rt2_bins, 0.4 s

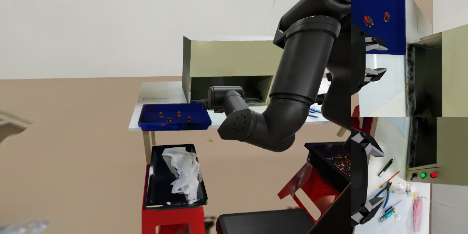R 361 -226 107, 81 13 -58, 15 -99 -1, 107. L 387 316 76, 80 -5 -60, -6 -100 0, 56. Camera -414 577 495, 86 -6 -51, -7 -100 0

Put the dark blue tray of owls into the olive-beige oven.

0 128 128 128 128 128 128 0 133 141 127 128 129 130 154
